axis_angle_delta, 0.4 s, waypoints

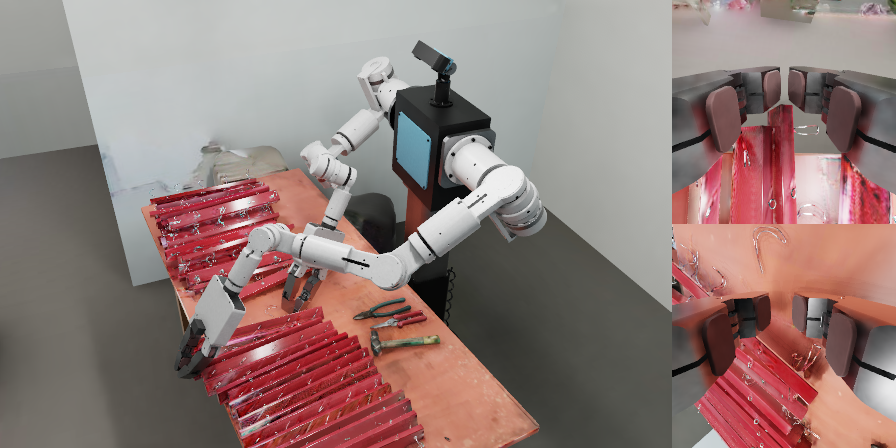R 523 120 22, 51 25 -82, -76 -32 -57, 35. L 879 271 35, 57 7 -82, 11 -99 0, 21. Camera 871 1474 1298, -28 -78 -56, -94 34 0

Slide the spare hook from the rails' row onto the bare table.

right position: -1.9 -0.8 -0.1; rotation: 0.01 0.13 0.99 3.7; gripper: 3.5
left gripper: 2.1
